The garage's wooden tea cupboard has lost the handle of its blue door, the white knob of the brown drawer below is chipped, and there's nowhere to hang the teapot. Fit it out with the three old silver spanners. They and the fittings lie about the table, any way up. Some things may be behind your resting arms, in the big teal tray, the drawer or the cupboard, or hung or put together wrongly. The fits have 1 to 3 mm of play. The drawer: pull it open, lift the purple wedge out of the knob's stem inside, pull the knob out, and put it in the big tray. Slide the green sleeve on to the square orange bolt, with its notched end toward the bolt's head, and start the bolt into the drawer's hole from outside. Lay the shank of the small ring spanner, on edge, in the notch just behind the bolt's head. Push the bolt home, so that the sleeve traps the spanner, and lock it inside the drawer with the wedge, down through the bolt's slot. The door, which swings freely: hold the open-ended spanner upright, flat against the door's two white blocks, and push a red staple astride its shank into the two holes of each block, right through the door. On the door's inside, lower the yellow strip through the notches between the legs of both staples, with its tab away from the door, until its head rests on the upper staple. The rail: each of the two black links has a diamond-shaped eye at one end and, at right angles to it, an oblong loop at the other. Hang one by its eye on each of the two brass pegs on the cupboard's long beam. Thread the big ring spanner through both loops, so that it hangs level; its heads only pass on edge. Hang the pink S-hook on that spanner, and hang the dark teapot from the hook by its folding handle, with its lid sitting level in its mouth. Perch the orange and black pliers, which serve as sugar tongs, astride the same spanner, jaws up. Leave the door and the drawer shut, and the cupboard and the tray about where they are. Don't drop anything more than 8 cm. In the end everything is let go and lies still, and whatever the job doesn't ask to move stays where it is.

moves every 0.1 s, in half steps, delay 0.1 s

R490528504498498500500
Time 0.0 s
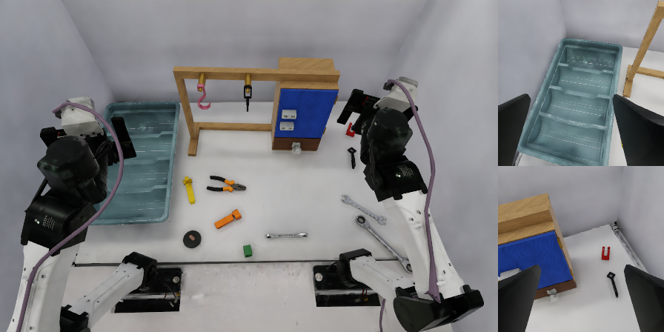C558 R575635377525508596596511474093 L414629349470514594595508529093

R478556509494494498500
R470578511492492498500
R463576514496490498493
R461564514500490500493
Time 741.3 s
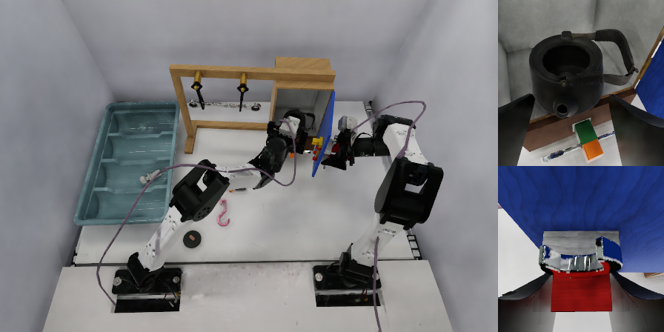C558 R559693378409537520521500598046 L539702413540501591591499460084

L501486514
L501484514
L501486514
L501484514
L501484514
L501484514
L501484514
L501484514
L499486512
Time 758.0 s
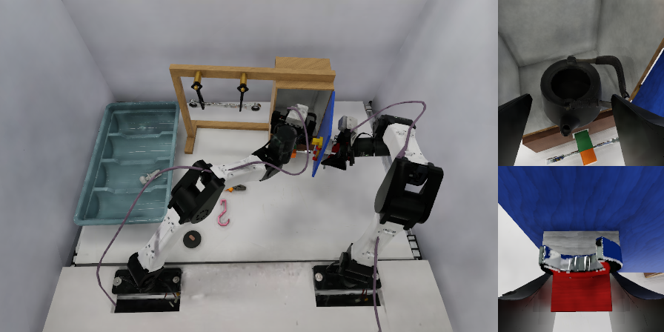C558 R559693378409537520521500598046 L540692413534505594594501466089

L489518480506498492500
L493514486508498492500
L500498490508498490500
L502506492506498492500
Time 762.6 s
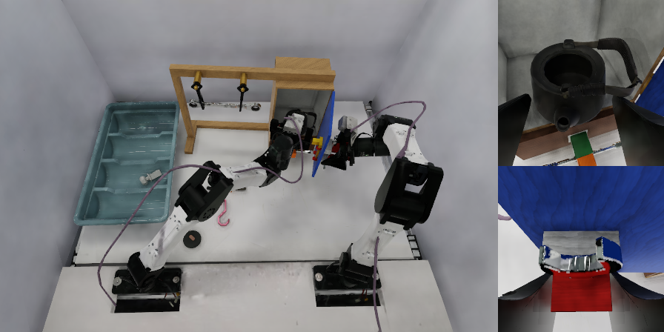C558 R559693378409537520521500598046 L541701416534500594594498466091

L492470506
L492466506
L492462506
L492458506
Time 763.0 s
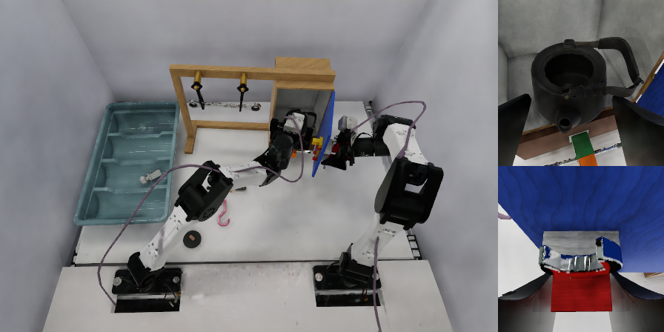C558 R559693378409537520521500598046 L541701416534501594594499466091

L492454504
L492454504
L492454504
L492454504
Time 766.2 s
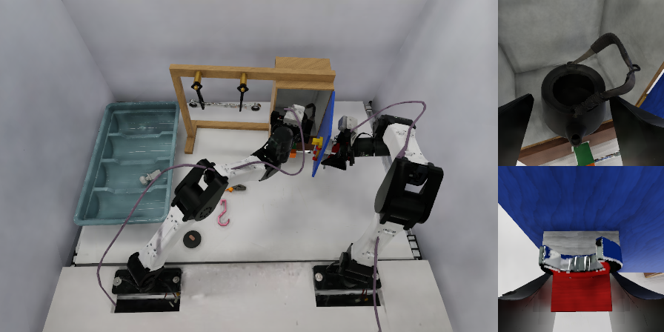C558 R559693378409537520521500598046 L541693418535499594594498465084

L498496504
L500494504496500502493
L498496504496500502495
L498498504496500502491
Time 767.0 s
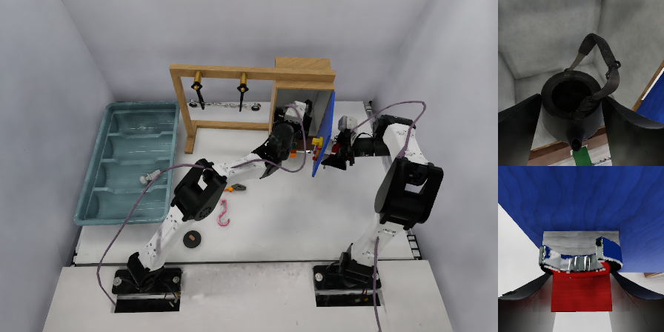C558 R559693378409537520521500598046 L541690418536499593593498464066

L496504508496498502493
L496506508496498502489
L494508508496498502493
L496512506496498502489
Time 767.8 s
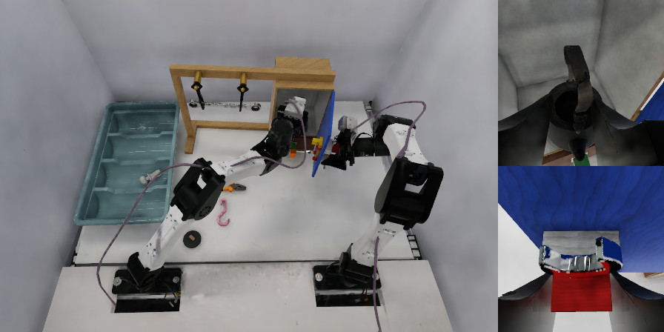C558 R559693378409537520521500598046 L541686420536497593593497464041

L502520504494500504492
L502526504492500506495
L502530502492502506500
L502536500492502506500
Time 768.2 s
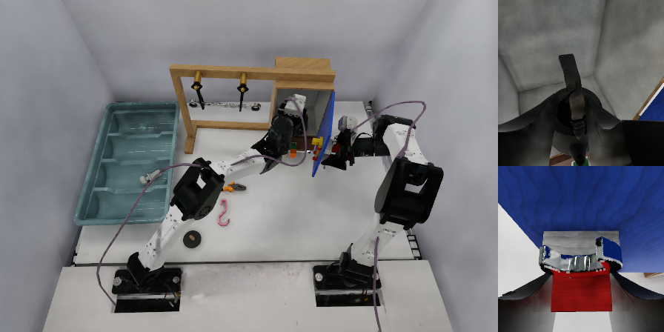C558 R559693378409537520521500598046 L541684421536496593593496464032

L502542500492502506500
L502542498492500506500
L502542498492500506500
L502540498492500506500
L502542498492500506500
L502540498492500506500
L502542498492500506500
L502540498492500506500
L502542498492500506500
L502542498492500506500
L502542498492500506500
L502542498492500506500
L502542498492500506500
L502540498492500506500
L502540498492500506500
L502538498492500506500
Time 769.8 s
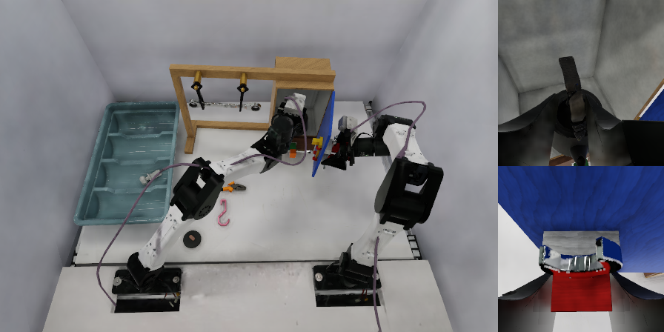C558 R559693378409537520521500598046 L541684421536496593593496464032

L502536498494500506500
L502534498494500506500
L502534498494500504500
L502534498494500504500
L502534498494500504500
L502534498494500506500
L502528500494498504500
L502522502494496504500
L504516504494494504500
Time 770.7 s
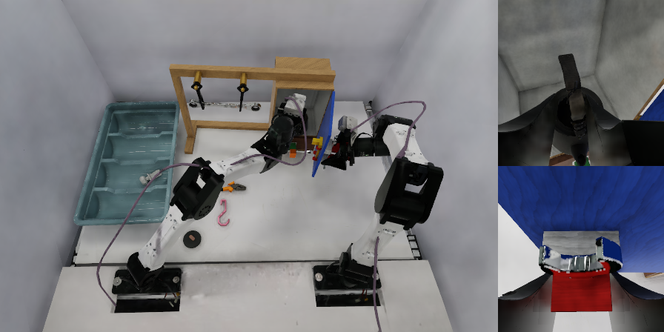C558 R559693378409537520521500598046 L541684421536497593593497464032

L504512504496494504500
L506506506496492502500
L504514506496492502500
L506518506494490504500
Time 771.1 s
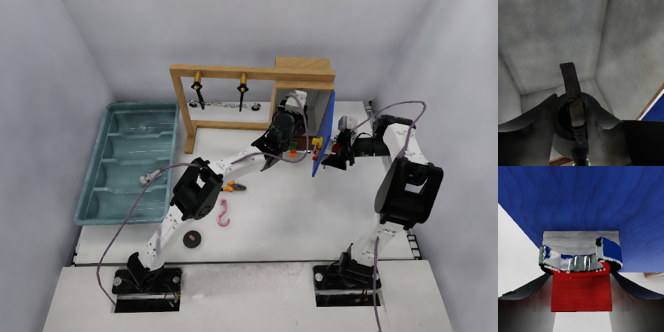C558 R559693378409537520521500598046 L541681421535497594594497465032

L508530504494492504500
L508536504492492506500
L510544506492492506500
L510546506490492508500
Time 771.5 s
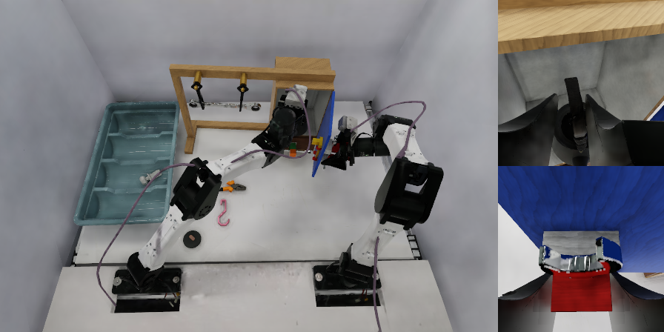C558 R559693378409537520521500598046 L540676422532495595595496468032

L512544507492492506500
L510542510492490506500
L512546507492492506500
L512546507490492508500
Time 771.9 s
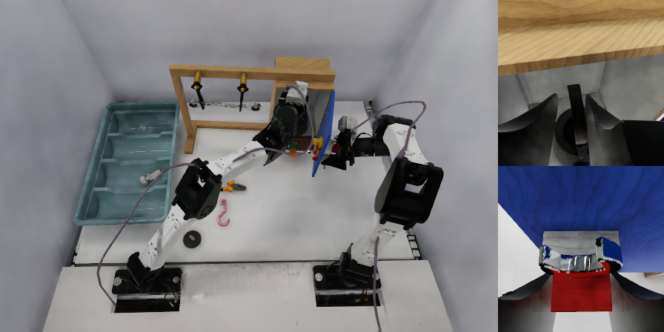C558 R559693378409537520521500598046 L540674424529495596596495471032

L512548505490492508500
L514548505490494508500
L514546505492492508500
L516548505490492508500
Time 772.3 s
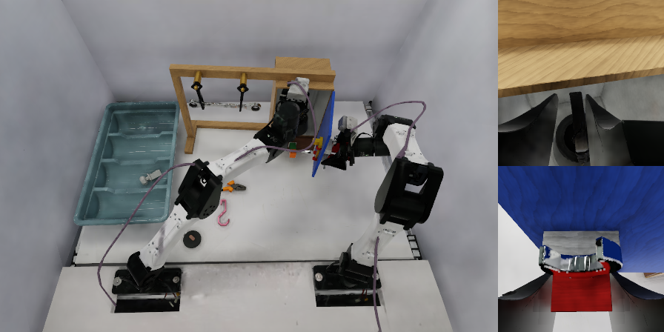C558 R559693378409537520521500598046 L540672425526495596596495474032

L516550503490494508500
L516556499490496508500
L514560497490498508500
L516560495492498508500
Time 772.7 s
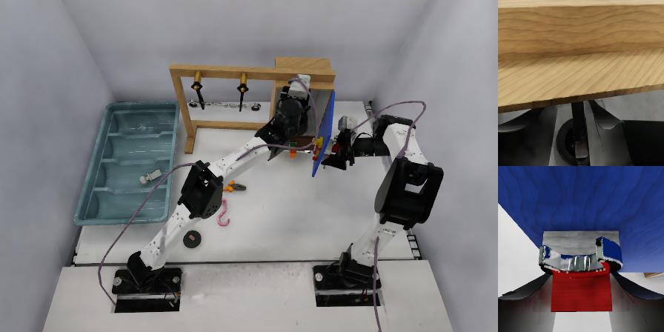C558 R559693378409537520521500598046 L540670426524496597597495476032

L516558495492498506500
L516556495492498506500
L518558495492498506500
L518556495492498506500
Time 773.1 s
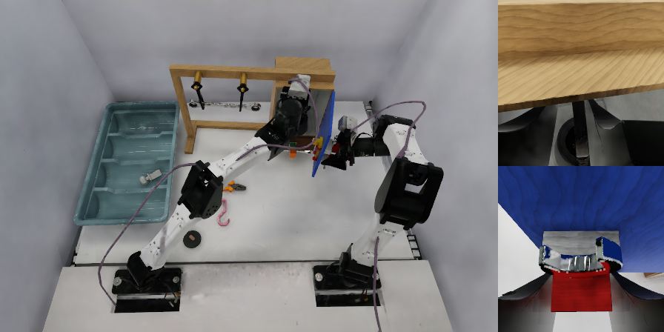C558 R559693378409537520521500598046 L540671426523496597597496476032

L518556495492500506500
L518556495492500506500
L518554495494500506500
L520556495494500506500
L520556495494500506500
L520556495492500506500
L520556495492500506500
L520554495494500506500
L520554495494500506500
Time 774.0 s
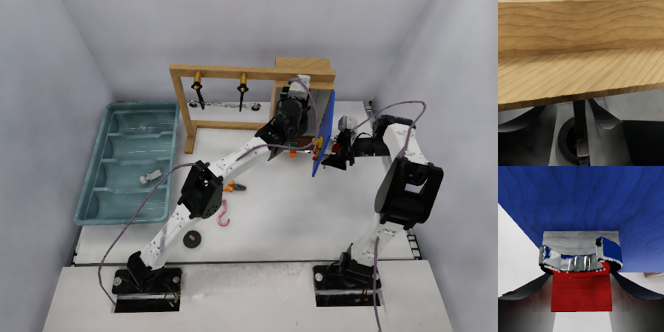C558 R559693378409537520521500598046 L539671426523497597597496477032

L518554495494500504500
L520554495494500504500
L520554495494500504500
L520554495494500506500
L518554495494500506500
L520554495494500506500
L520554495494500504500
L520554495494500504500
L520554495494500504500
L520554495494500506520
L520554495494500506520
L518550495494500504515
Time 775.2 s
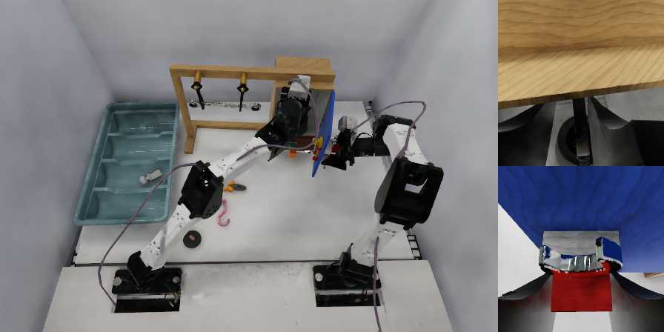C558 R559693378409537520521500598046 L540672426523497597597496477044

L514540497
L510532498
L510530498
L510530498
L510534498
L510540498496496504500
L512544497496496504500
L512548495496496504500
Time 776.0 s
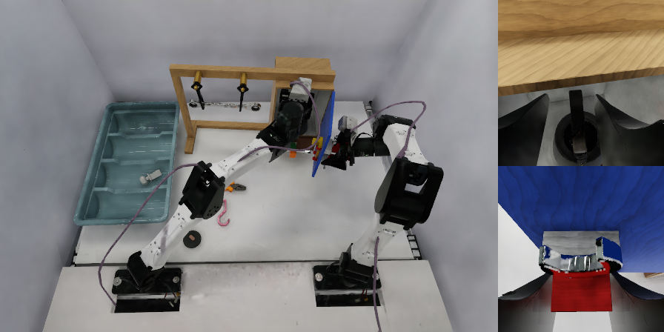C558 R559693378409537520521500598046 L540674426523498597597497477051

L514542495
L512534495
L510532498
L510532498
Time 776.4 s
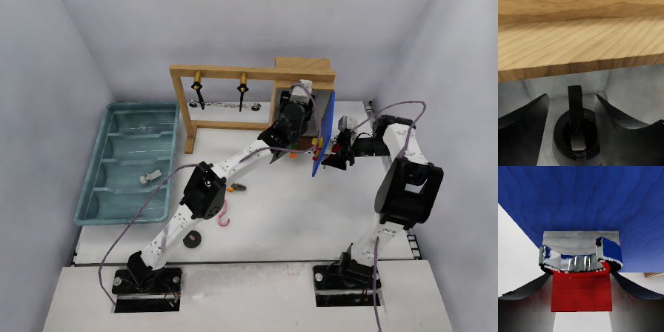C558 R559693378409537520521500598046 L541676426522499597597498478051

L510532498
L510532498
L510530498
L510532498
L510532498
L510532498
L510532498
L510532498
L510530498
L508526498
L504514498
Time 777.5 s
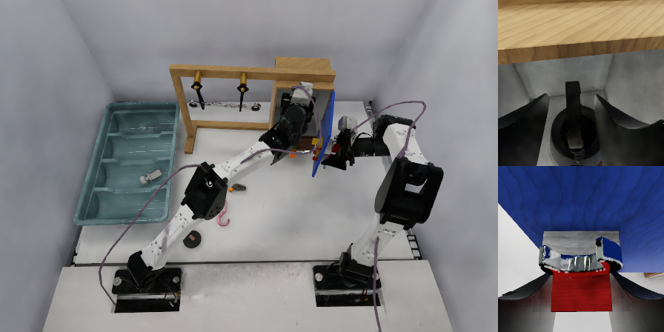C558 R559693378409537520521500598046 L542679426522500598598498478051

hold
hold
hold
L498500500500498500460
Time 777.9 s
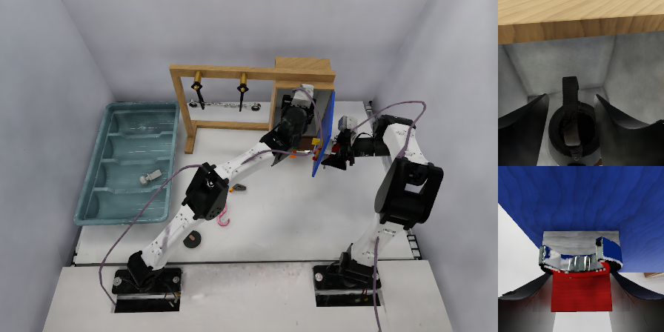C558 R559693378409537520521500598046 L542680425522500598598498478051

L498500500500498500460
L500500500500500500460
L500500500500500500485
L500500500500500500487
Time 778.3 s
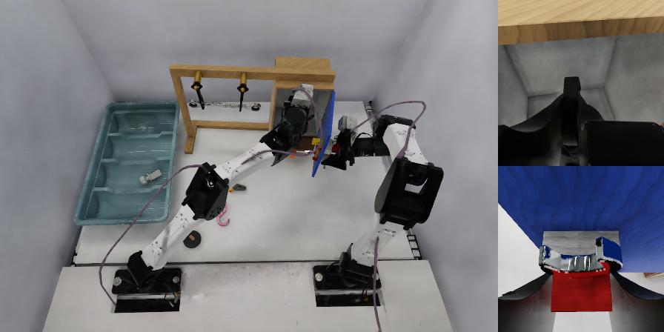C558 R559693378409537520521500598046 L542680425521500598598498479014

L500500500500500500487
L500500500500500500487
L500494500
L498486498
L496480496
L496472496
L494466494
L494458492
L494458492
L494458492
L494460492
L494460492
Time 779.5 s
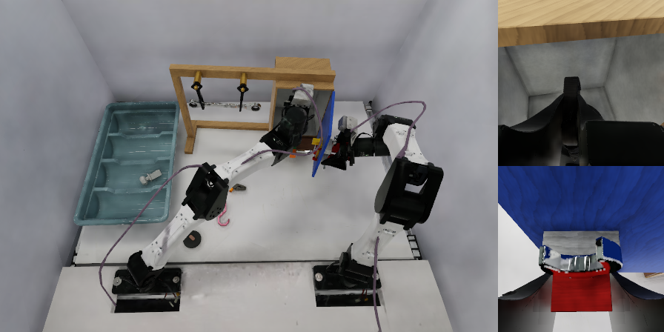C558 R559693378409537520521500598046 L542680425521500598598499479014

L494460494
L494460494
L494460494
L494460494
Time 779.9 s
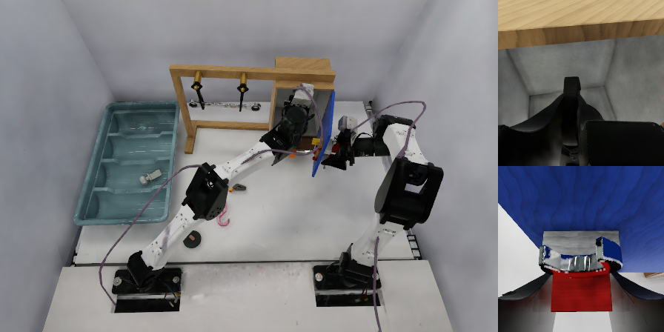C558 R559693378409537520521500598046 L542680425521501598598499479014

L494460494
L496462494
L496462494
L496462494
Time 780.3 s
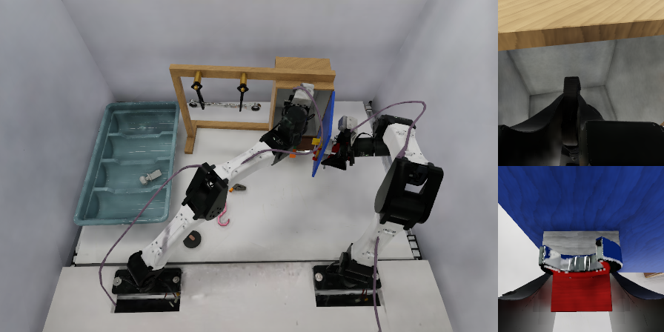C558 R559693378409537520521500598046 L542680425521502598598499479014

L496462494
L496462494
L496462494
L496462494
L496464494
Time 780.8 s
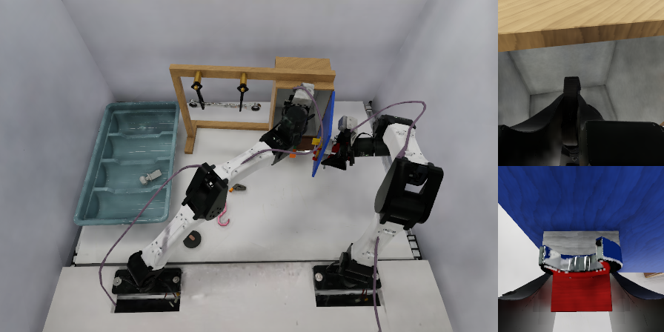C558 R559693378409537520521500598046 L542680425521502598598500479014

L496464496506500496490
L496464498506500494490
L496464498506500494490
L496464498506500494490
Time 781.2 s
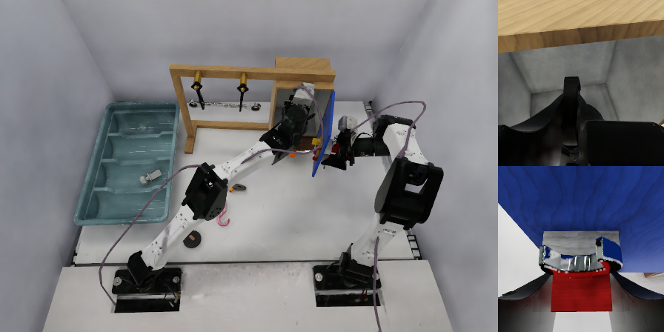C558 R559693378409537520521500598046 L542680425521503598598501479014

L496464498506500494490
L498464498506500494490
L498464498506500494490
L498464498506500494490
L498464498508500494490
L498466498508500494490
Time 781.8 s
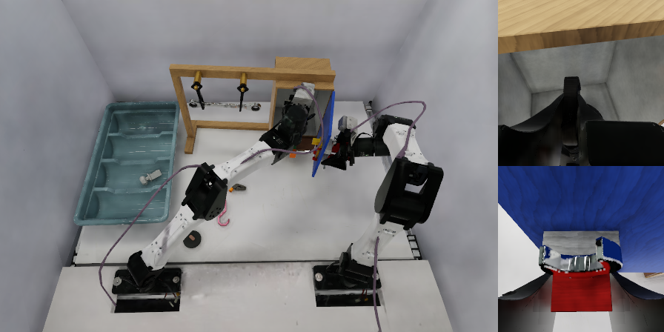C558 R559693378409537520521500598046 L542680425521504598598501479014

L491462486506500494490
L487460475506498494490
L480458461506498494490
L478456453508498492490
L476456451509498488490
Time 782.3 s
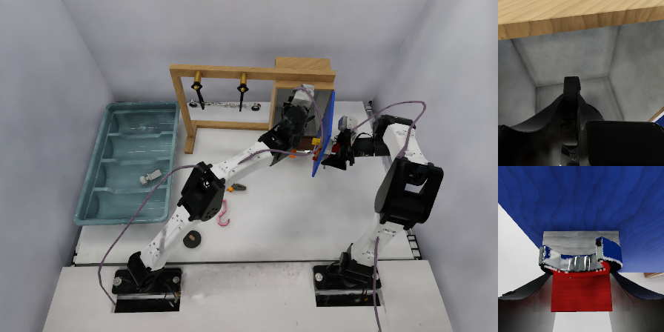C558 R559693378409537520521500598046 L540679421521507598598503479014

L474456453511498485490
L468456449513498483490
L461456446513498483490
L459458436513496483490
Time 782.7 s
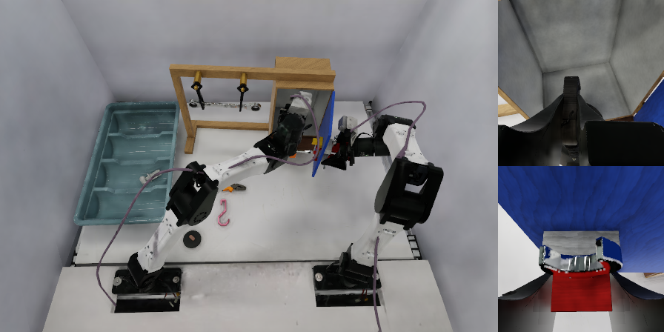C558 R559693378409537520521500598046 L536679412522508597597505478014

L461458430513496481490
L464460424515496481490
L468456419515498479490
L478450447515496477490
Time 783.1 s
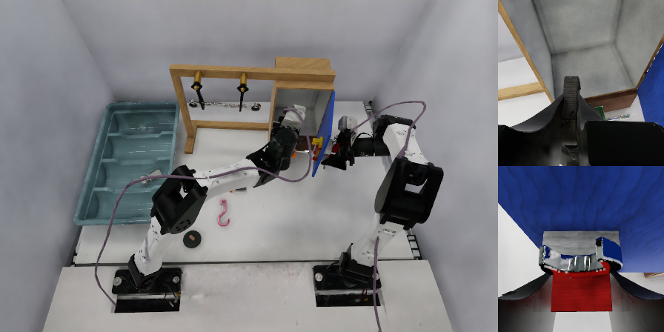C558 R559693378409537520521500598046 L530681400522510597597507478014

L480454447515496477490
L479462443515494477490
L480476449513494479490
L485486439511496481490
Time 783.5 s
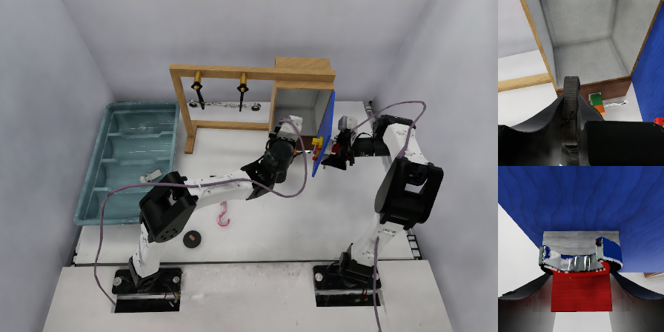C558 R559693378409537520521500598046 L527680389522508597597506478014

L495488436511496479490
L492490446511496481490
L497498442509494482490
L501502440509494480490
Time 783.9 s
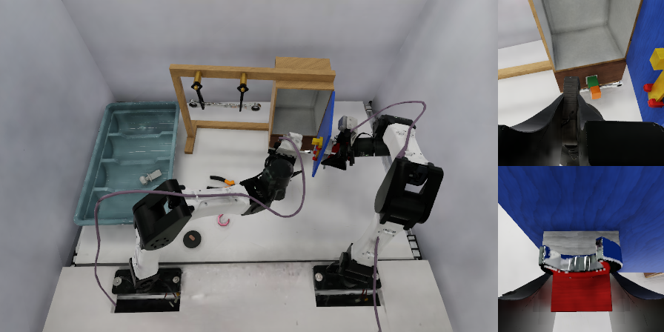C558 R559693378409537520521500598046 L527682379523507597597507477014

L499504446509494482490
L501514438507494482490
L503516436507494482490
L501512444507494482490
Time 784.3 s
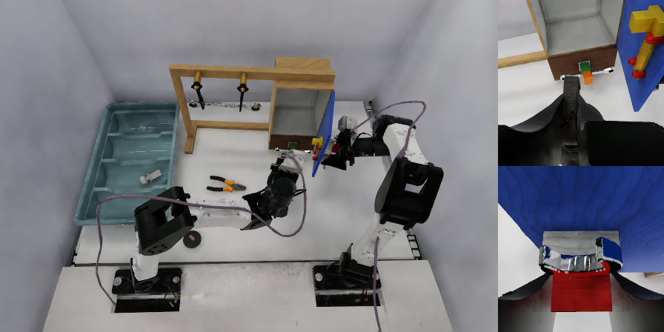C558 R559693378409537520521500598046 L528687368523506597597507477014

L501524444505494482490
L502534448505494482490
L497532468503492484490
L497546478503492488490
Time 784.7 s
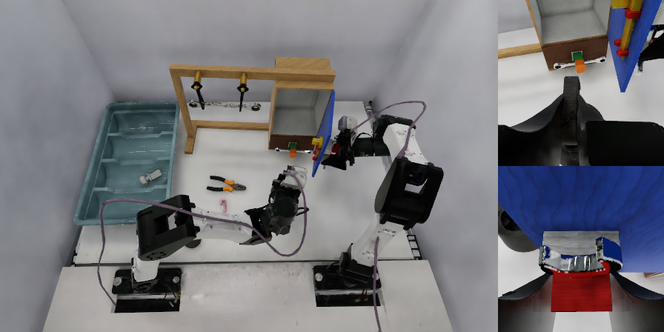C558 R559693378409537520521500598046 L530689358523503597597504477014

L497558488502494490490
L498566492502496492490
L496574496
L500566494
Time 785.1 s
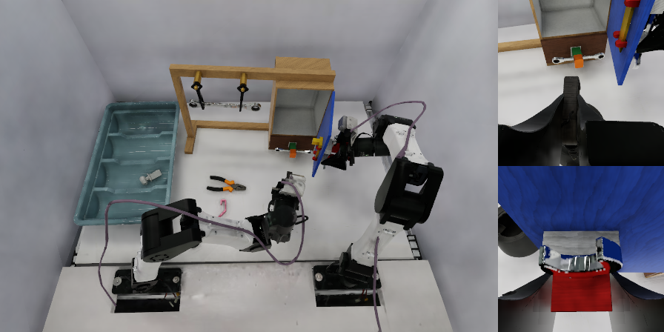C558 R559693378409537520521500598046 L530693355522501598598502478014

L502556496502498494490
L500544498500498494490
L498544500
L496544500
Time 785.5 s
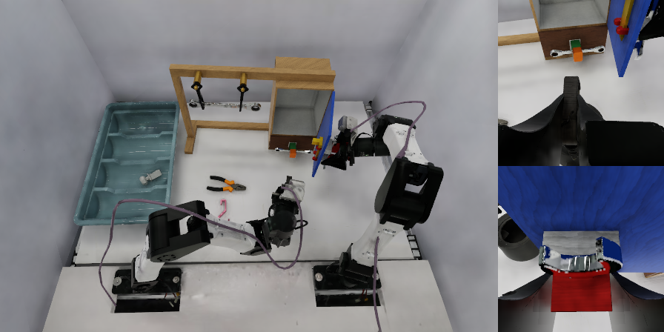C558 R559693378409537520521500598046 L530697355521501598598501479014

L496548500
L496552502
L498556500
L498552500
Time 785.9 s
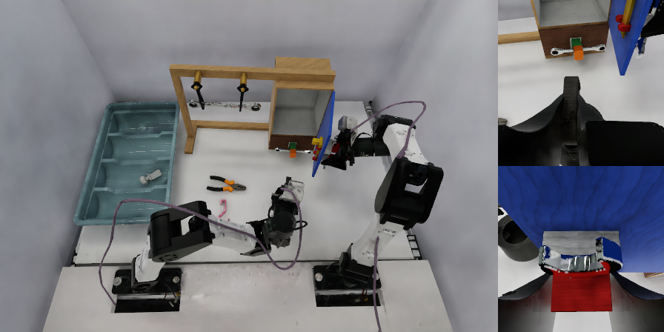C558 R559693378409537520521500598046 L530698355521501598598501479014

L498544500
L496538500
L496534500
L496534500
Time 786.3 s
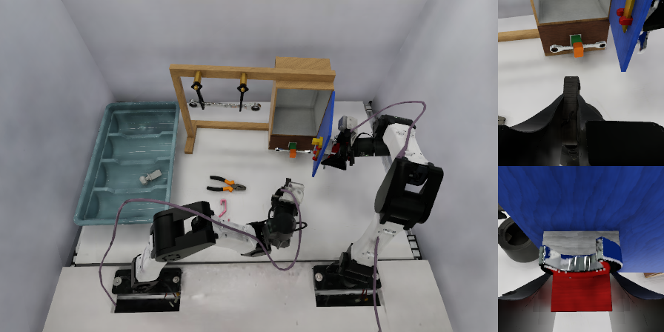C558 R559693378409537520521500598046 L530700355521501598598501479014

L496534500
L496534500
L498532500
L498520502
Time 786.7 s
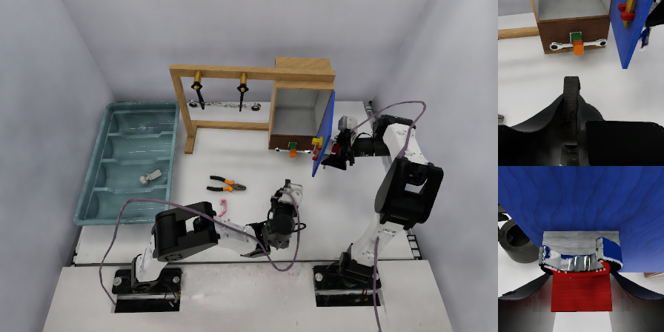C558 R559693378409537520521500598046 L530703354521501598598501479014

hold
L500496502
L500496502
hold
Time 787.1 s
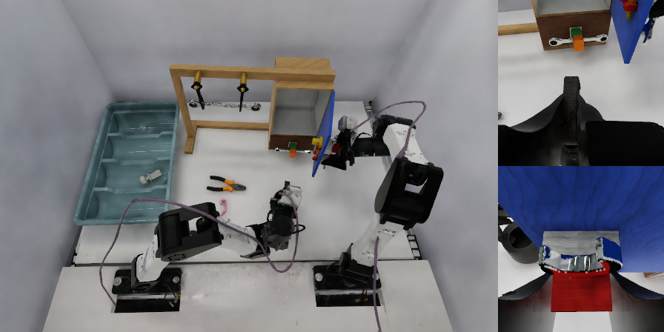C558 R559693378409537520521500598046 L530705354521501598598500479014

hold
hold
hold
L498504502
L500510502
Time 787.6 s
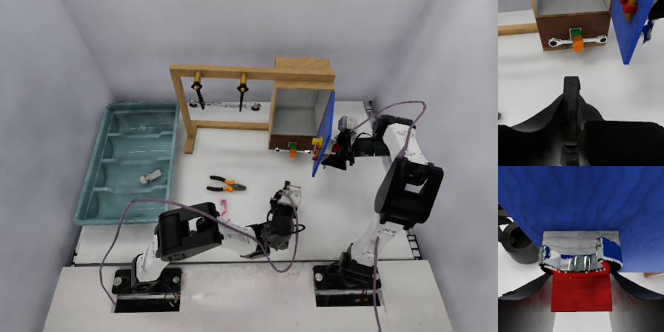C558 R559693378409537520521500598046 L530704354521501598598500479014

L500510500
L500508500
L498504500500500500515
L498504502500500502515
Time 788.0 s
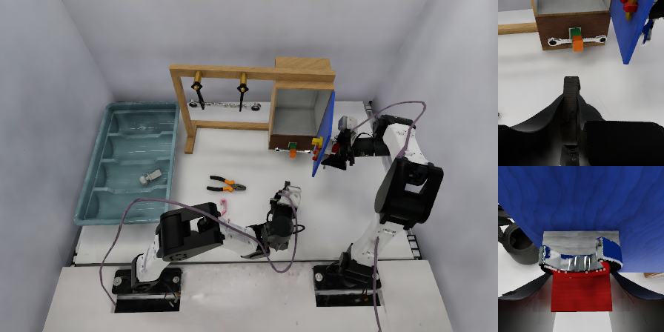C558 R559693378409537520521500598046 L530705354521501598598499479014

L498504502500500502514
L496512500500500508500
L496518500499500512500
L496520500499500514500
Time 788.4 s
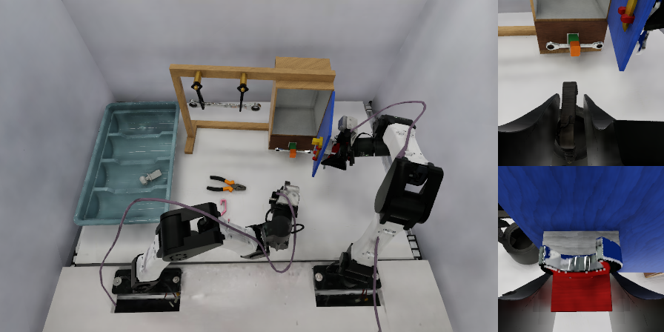C558 R559693378409537520521500598046 L530703355520498598598493479028

L496524500497500516500
L488526501497500516500
L480526503497500518500
L474526503497500518500
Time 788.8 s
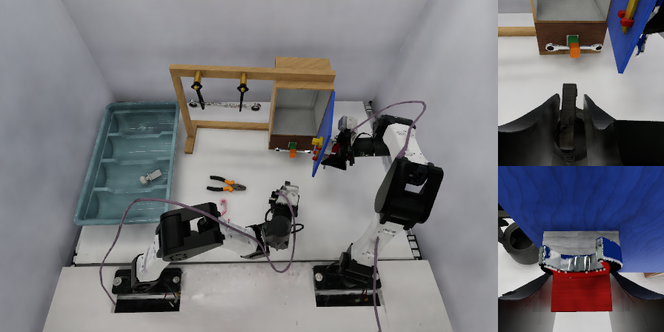C558 R559693378409537520521500598046 L530702355520498598598492480028

L472522503497502518500
L474514505499502514500
L476504507499502512500
L474500509498500510500
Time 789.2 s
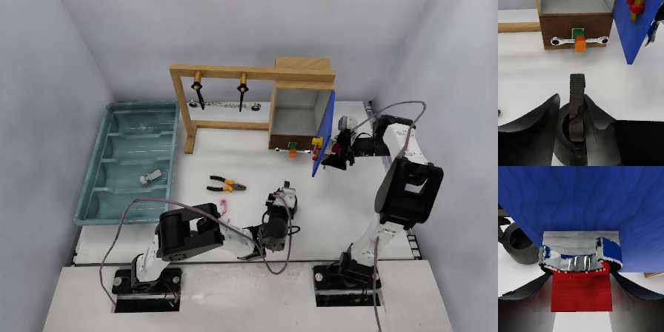C558 R559693378409537520521500598046 L527705354520499598598495480028

L474500509499500512500
L474498509499502512500
L474496509499502512500
L476474509499502512500
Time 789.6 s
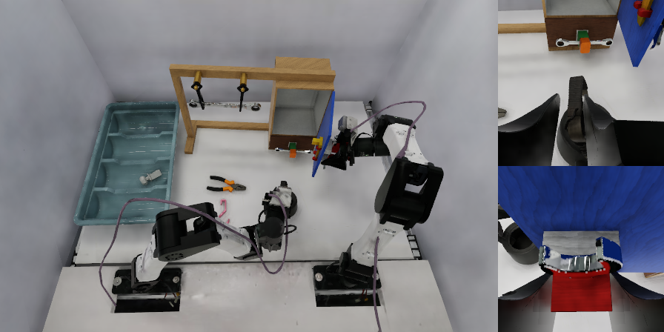C558 R559693378409537520521500598046 L524705354519499598598494481028

L478452509499502512500
L480434509499504514506
L480428507497504516506
L486462507497504522505
